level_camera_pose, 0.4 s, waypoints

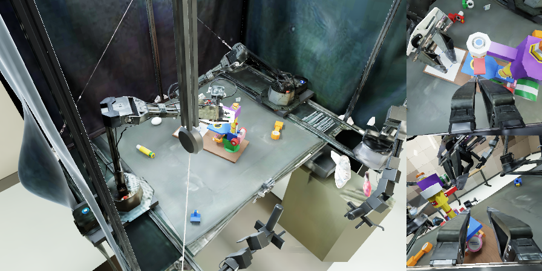R -10 866 974, 42 -11 -90, -79 45 -42, 27. L 48 822 917, 9 71 70, 99 1 -14, 0. Camera 1017, 0 71 71, 100 0 0
R498716493542489410421545458027 L512706479509571570599501486000

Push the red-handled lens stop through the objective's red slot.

R497716493542489410421545458026 L513704477510570570599499486000
